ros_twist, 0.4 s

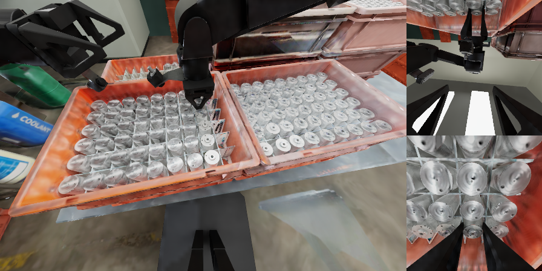R 471 40 200, 1 0 -100, 98 20 1, 34. L 465 192 353, -1 -100 0, 100 -1 0, 82. Base. Camera 218 25 444, 50 0 -87, 0 -100 0

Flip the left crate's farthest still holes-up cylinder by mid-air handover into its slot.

right_twist: {linear: {x: -0.002, y: -0.002, z: 0.029}, angular: {x: -0.03, y: 0.04, z: -0.02}}
right_gripper: {position: 0.018}
left_twist: {linear: {x: 0.000, y: 0.000, z: 0.000}, angular: {x: 0.00, y: 0.00, z: 0.00}}
left_gripper: {position: 0.084}
cmd_vel: {linear: {x: 0.000, y: 0.000}, angular: {z: 0.000}}
